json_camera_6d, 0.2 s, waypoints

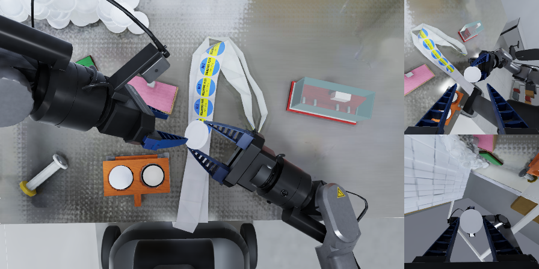R -1 6 642, -84 -51 -17, -53 79 31, 53. L -54 -11 595, 68 18 71, 51 58 -64, 69. Camera 839, 4 -6 -100
{"right": {"position": [-0.001, 0.006, 0.642], "rotation": [0.020, -0.356, 0.934, -0.534, 0.786, 0.311], "gripper": 0.053}, "left": {"position": [-0.054, -0.011, 0.595], "rotation": [0.525, -0.794, -0.305, 0.505, 0.580, -0.639], "gripper": 0.069}}

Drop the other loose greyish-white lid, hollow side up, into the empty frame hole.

{"right": {"position": [-0.011, 0.004, 0.631], "rotation": [0.007, -0.354, 0.935, -0.534, 0.789, 0.303], "gripper": 0.013}, "left": {"position": [-0.054, -0.011, 0.595], "rotation": [0.525, -0.795, -0.305, 0.506, 0.580, -0.638], "gripper": 0.069}}
